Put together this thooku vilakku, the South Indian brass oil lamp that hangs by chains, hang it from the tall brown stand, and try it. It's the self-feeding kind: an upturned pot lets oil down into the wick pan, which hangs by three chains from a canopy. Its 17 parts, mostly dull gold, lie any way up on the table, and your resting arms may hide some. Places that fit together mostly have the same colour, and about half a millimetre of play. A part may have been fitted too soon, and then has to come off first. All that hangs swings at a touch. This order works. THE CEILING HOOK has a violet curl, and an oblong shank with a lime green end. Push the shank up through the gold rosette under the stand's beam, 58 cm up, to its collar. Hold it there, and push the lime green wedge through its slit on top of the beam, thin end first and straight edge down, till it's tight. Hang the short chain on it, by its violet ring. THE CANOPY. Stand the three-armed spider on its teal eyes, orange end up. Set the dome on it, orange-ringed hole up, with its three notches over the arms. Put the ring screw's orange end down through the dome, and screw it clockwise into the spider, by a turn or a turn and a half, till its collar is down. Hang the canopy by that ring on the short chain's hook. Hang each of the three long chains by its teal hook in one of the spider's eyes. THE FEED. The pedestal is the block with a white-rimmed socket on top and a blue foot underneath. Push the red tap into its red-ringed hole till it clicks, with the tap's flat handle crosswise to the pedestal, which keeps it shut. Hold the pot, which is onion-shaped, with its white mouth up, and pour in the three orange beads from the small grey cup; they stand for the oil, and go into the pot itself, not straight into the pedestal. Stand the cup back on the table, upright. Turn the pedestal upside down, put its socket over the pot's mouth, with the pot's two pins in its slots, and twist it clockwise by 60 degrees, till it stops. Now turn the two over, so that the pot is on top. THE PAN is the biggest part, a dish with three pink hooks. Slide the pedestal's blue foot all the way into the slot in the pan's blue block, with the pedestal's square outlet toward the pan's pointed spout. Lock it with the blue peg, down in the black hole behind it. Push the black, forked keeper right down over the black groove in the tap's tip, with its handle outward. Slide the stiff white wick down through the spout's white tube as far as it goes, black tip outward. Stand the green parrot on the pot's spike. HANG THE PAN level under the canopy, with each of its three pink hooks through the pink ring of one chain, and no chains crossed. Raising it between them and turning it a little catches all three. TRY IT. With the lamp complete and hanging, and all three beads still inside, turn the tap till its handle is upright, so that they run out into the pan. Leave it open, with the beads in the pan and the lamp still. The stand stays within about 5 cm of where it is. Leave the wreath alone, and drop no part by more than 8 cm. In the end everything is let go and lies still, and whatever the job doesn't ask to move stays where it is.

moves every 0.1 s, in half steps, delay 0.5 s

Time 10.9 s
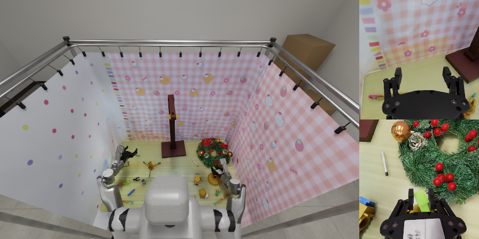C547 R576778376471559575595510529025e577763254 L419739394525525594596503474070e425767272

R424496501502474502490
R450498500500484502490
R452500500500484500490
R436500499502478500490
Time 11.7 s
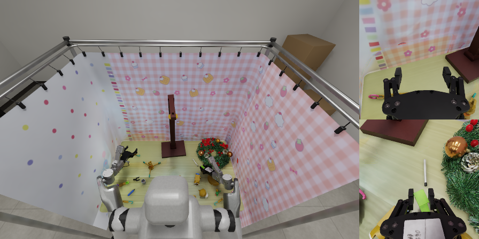C547 R552775377449556565583512554024e584762258 L419739394525525594596503474070e425767272

R424502499502474500490
R454504498500484498490
R454504498502484498490
R438508497502478498490
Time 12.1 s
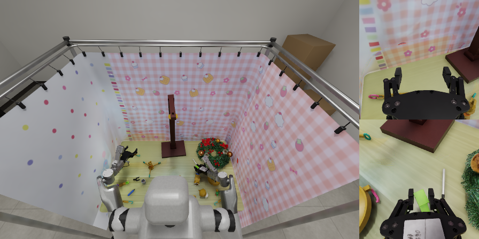C547 R540775377441555559575511566024e586762263 L419739394525525594596503474070e425767272

R424510497502474498490
R452506500502484498490
R452508498502484498490
R438514497502478498490
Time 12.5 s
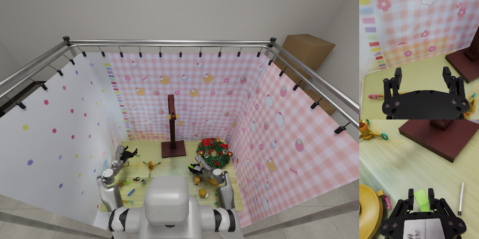C547 R528775377433554551565509576024e587762269 L419739394525525594596503474070e425767272

R426516497502476498490
R452510500500486498490
R446510496500484498490
R434516497502480496490
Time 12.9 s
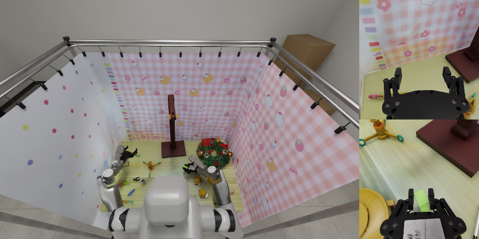C547 R518777377428554543555507583024e588763275 L419739394525525594596503474070e425767272

R422520495502476498490
R448512498500484500490
R450514498500486498490
R436520497502482496490
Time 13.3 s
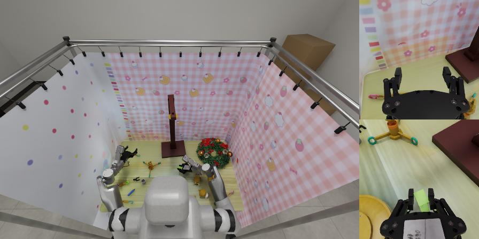C547 R506780376424556533542505591024e586763284 L419739394525525594596503474070e425767272

R426522493500480496490
R448514496500486498490
R458514496502488498490
R462520496500490498490
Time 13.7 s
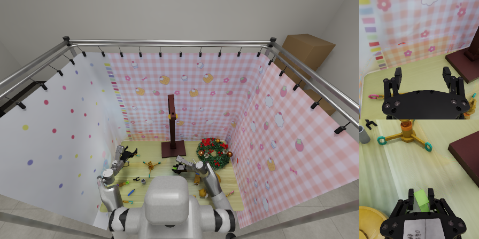C547 R495783376421557523530503595024e583763292 L419739394525525594596503474070e425767272

R462520494500490500490
R468516497500492500490
R474514497500492498490
R480506497
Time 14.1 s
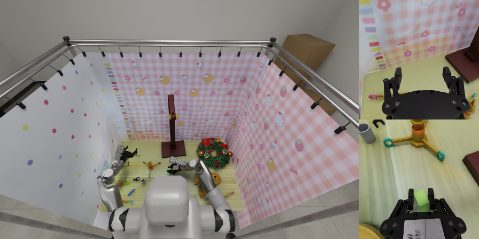C547 R484787375421559516520501598024e579763299 L419739394525525594596503474070e425767272

R488506497
R492510496
R492514496
R492514494
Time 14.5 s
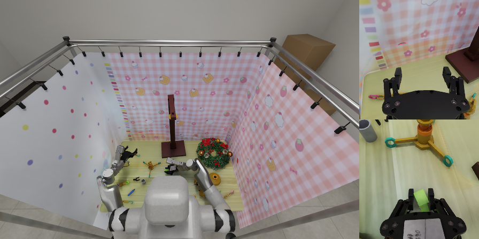C547 R479791375421560511514500599024e576763302 L419739394525525594596503474070e425767272

R492514494
R492512496
R492508496
R492502496
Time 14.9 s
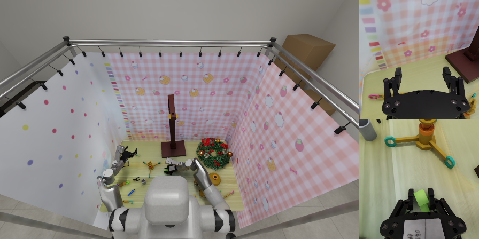C547 R478793376421561511513499599024e575763303 L419739394525525594596503474070e425767272

R492500496
R492500496
R492500496
R496502496
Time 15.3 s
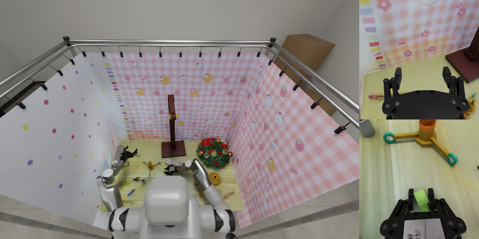C547 R478795375421561510513499599024e574763303 L419739394525525594596503474070e425767272

hold
hold
hold
hold
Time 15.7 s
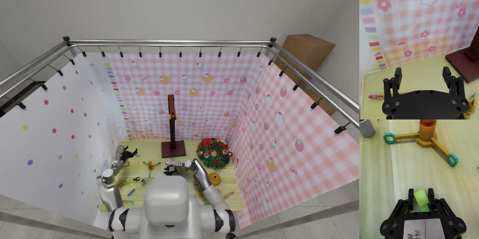C547 R477795375421561510512499599024e574763303 L419739394525525594596503474070e425767272

R500500500500500500514
R500500500500500500512
R500500500500500500510
hold
hold
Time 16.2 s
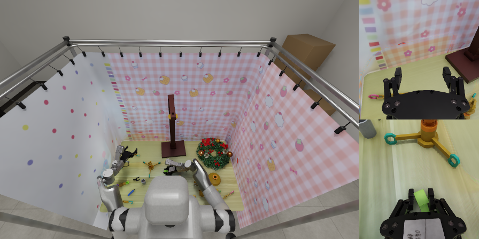C547 R477796375421561510512500599024e574763303 L419739394525525594596503474070e425767272

hold
hold
hold
hold
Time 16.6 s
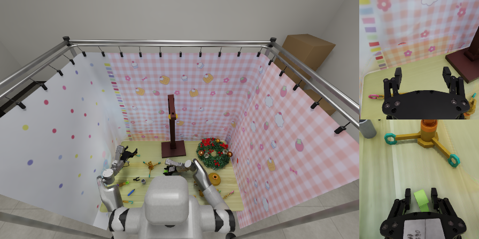C547 R477796375421561510512500599035e574763303 L419739394525525594596503474070e425767272

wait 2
R516484497 L530496497500510506466
R534470494 L560492495499520512466
R546468498 L568490493499524514477
R538456494500500502500 L564492493499522514495
R531440485 L564490493499522514500
R529432483498498502500e542480506 L566490493499524512500
R520456491e538480510 L542492496500516508500
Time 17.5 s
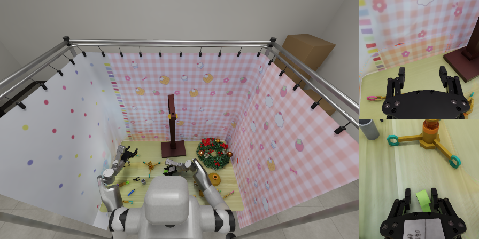C547 R478793374421560509512500599035e575763302 L423738394528526592595506470050e424767272

R520458493502498500500 L540494496500514510500
R519444483500498502500 L552494492499518512500
R523430483500498504500 L562492491499522514500
R518450491 L542494496498514510500
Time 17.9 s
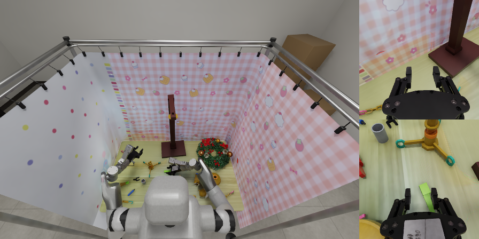C547 R484783371419559508511502599035e580761301 L436737392540530587588514454037e418765273

R512480501e530480509 L546496492495518512500
R508496502e528480509 L563500487495526518500
R510504504 L548500490497520516500
R506502502 L543506486493518518500
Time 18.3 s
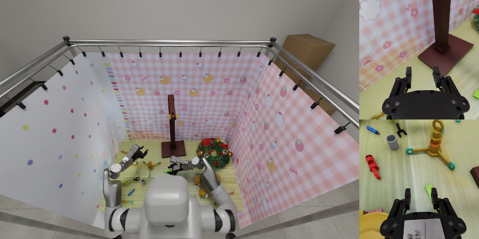C547 R487772367418557505509503600035e586758303 L446736391548534581580520444037e413762276

R506500502 L549514480489524524500
R506500502 L545520476487526527500
Re516488505 L535528476485524529500
Re516488505 L521534473483520529500e440424545
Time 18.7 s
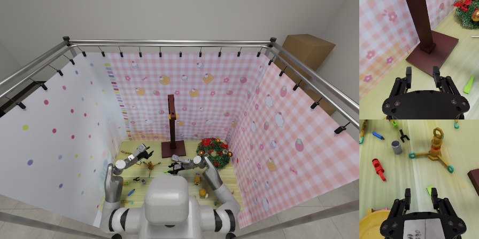C547 R488768367417556506509503600035e589756304 L457735389556541572569525433037e406758283

L511536470481518529500e442416543
L491542474479514533500
L485542473479514533500
L471542477479512531500
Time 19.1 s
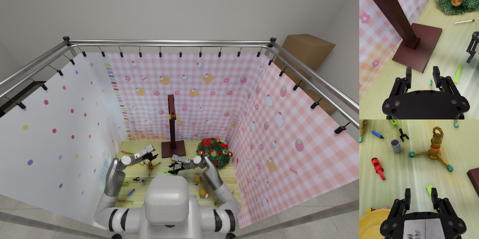C547 R488768367417556506509503600035e590755304 L466739384559556558553528420037e397749291

L461542476477510531500e469418527
L447542482477506529500e471418519
Re510492504 L437540485479502529500
Re510492504 L452528490485502521500
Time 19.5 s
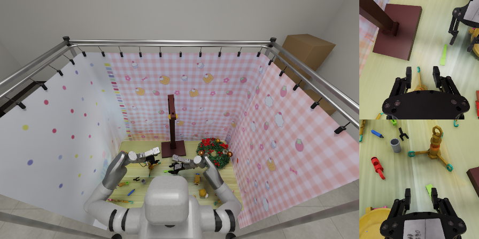C547 R489768367418557506509503600035e591754305 L468748378551575541536524410037e388735300

L454524490487500517500
L442530487483500519500
L439530487483500521500
L439528487485498521500
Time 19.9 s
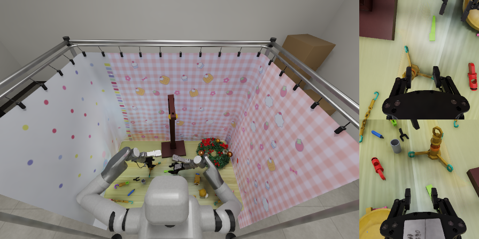C547 R489768367418556506509503600035e592754305 L460757372536590524526515404037e383720305

L437530483485498521500
L433532481485498521500
L456518488491498512500
L459516486491496512500
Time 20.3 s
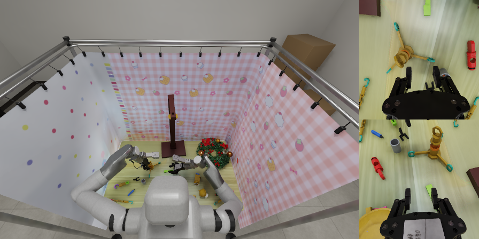C547 R489768367418557506509503600035e593753305 L450763369523596512523507403037e380710306

L447524480487496515500e498464498
L435530473485496519500
L453520484491498514500
L457518480491496512500
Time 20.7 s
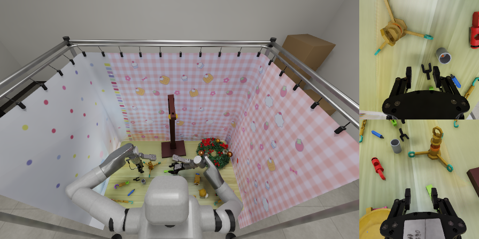C547 R489768367418557506509503600035e593753305 L438769366510599502524500403037e379700306

L447524474491494514500
L441528469489494516500
L457520478491496512500
L465514482494496510500
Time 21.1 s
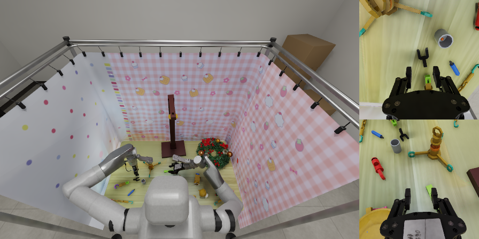C547 R489768367418557506509503600035e593753305 L428774361500600494526494404037e379695306

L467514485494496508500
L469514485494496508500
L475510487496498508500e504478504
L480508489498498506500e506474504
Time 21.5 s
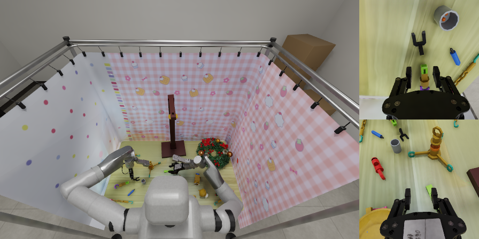C547 R489768367418557506509503600035e593753305 L418779356491599487530491405037e379692305

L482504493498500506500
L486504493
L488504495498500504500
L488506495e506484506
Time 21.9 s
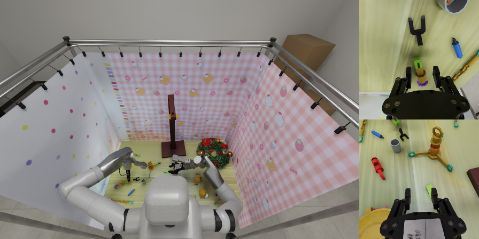C547 R489768367418557506509503600035e593753305 L412782353486597483533488406037e379691305

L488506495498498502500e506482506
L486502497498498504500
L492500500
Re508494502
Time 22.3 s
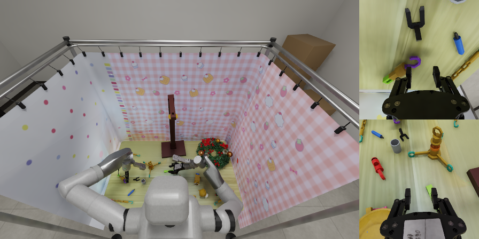C547 R489768367418557506509503600035e593753305 L409783351483597481533488407037e379687305

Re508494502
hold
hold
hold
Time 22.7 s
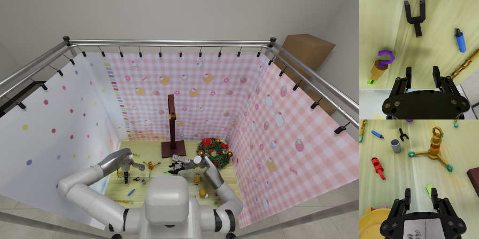C547 R489768367418557506509503600035e593753305 L407784350482596480535487407037e380686306

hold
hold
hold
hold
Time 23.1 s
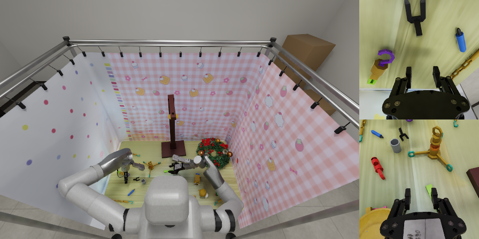C547 R489768367418557506509503600035e594752306 L407784350481596479535487407037e380685306

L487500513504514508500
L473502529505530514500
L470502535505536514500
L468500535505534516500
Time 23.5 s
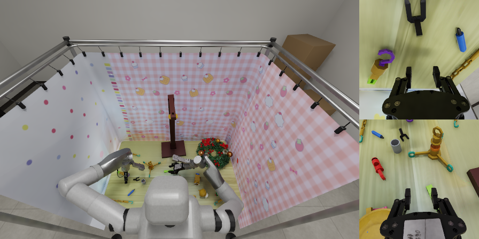C547 R489768367418556506509503600035e594752306 L406784350481596479535487407037e380685306

L466500535505532516500
L469502533505534516500
L471502531505532514500
L479500525503526512500e496510496
L483500519504520510500e492516494
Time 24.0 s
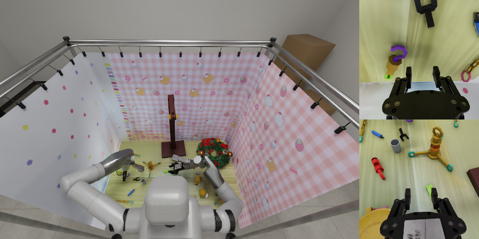C547 R489768367418557506509503600035e594752306 L401784356469594488517493402037e382683309

L494506506502510502500
L494504504500508502500
L492502510502510504500
L492502510502512504500
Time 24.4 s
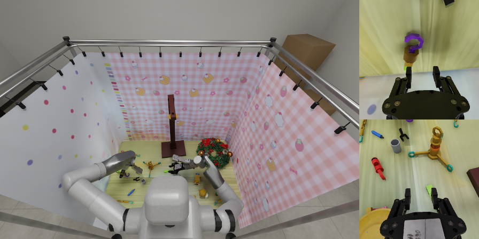C547 R489768367418557506509503600035e594752306 L394784364456590501494498400037e383682310

L492502510502512504500e492516492
L492502510502510504500e490518490
L494506504500508502500
L496504504500506502500
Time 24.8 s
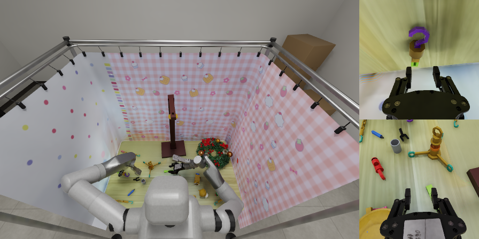C547 R489768367418557506509503600035e594752306 L391784366453588506485499401037e382684309

hold
hold
hold
hold
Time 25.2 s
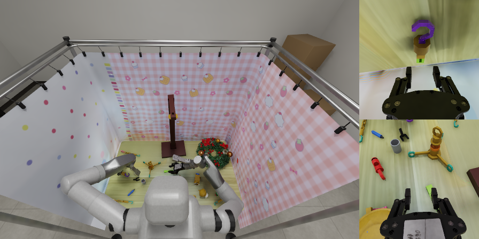C547 R489768367418557506509503600035e594752306 L389784369451586511477500403037e381685308

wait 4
L492514502500502500493
L484530503500502500493
L480536501498500500495
L480534501e494530496
L482530503e492532494
L484532499
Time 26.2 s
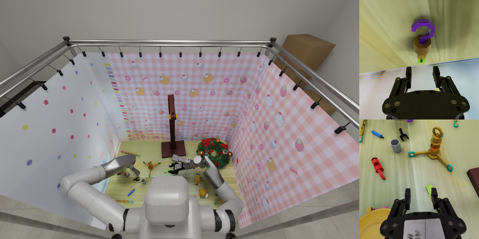C547 R489768367418557506509503600035e594752306 L389785369450586513475500403035e381686308

L490518500
L496504500
L500498502500498498477
L500498502500498498477
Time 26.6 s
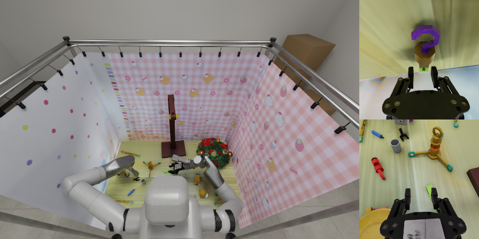C547 R489768367418557506509503600035e594752306 L385791370450586513474499404030e381689309

L500498502502500500487
L500500500502500500492
L500500498500500500492
L500500500500500500492
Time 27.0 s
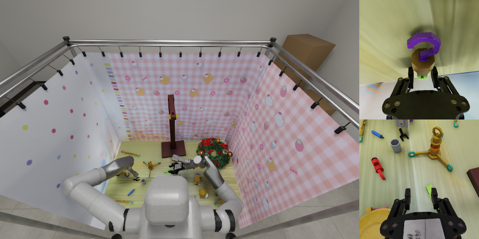C547 R489768367418557506509503600035e594752306 L384794370451586512474499403025e380692309

L500464500
L500430500
L500446506
L500480506
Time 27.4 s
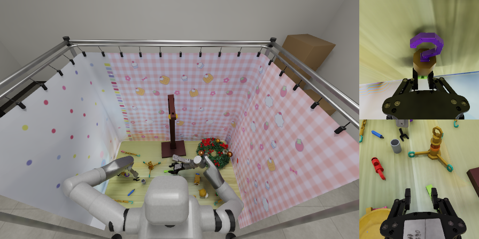C547 R489768367418557506509503600035e594752306 L384794370451586513474500403016e380692308

hold
hold
hold
hold
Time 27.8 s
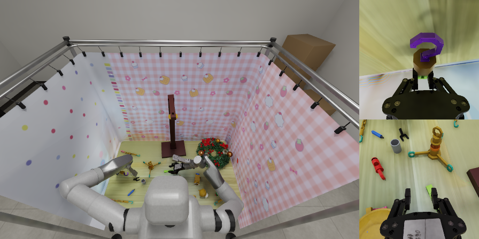C547 R489768367418557506509503600035e594752306 L384787370451586512475499403016e379690305

hold
hold
hold
hold
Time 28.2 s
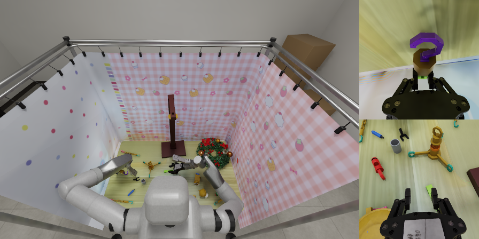C547 R489768367418557506509503600035e594752306 L384785370451586513474500403016e379689305

hold
hold
hold
hold
L504498506e502500502
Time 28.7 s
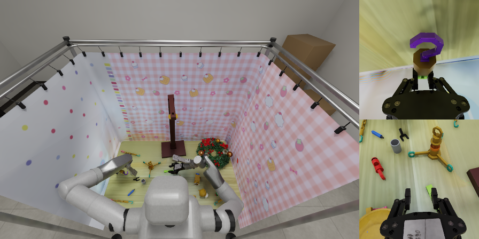C547 R489768367418557506509503600035e594752306 L383785370451586513474500403016e379689305

L511490523504506500490e502502506
L524476549510516500490e504502508
L539464574514524499490e504504510
L552450592518530499490e505508514
L559434605522534501490e507510516
L569418611524538501490e507512516
L577402614526540503490e507512518
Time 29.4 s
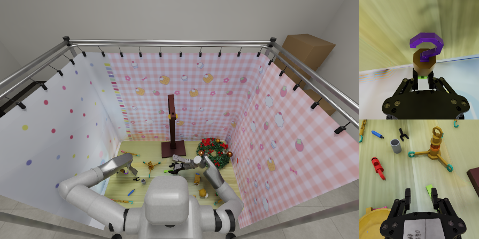C547 R489768367418557506509503600035e594752306 L385784373451586516471501404016e379689305

L581388614530540503490e509514520
L583374608532540505490e509516520
L580360598534538507490e509520518
L574352585534534509490e511520519
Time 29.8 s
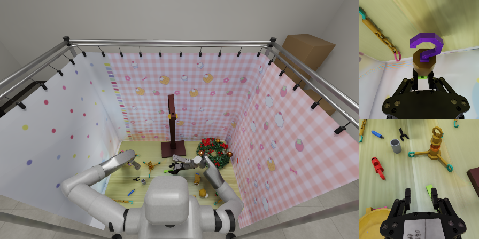C547 R489768367418557506509503600035e594752306 L395772392456582538450513414016e380691307

L563348573534530509490e511522519
L551346558534528511490e509522516
L536346544534522511490e509524514
L523352531532516511490e509524514
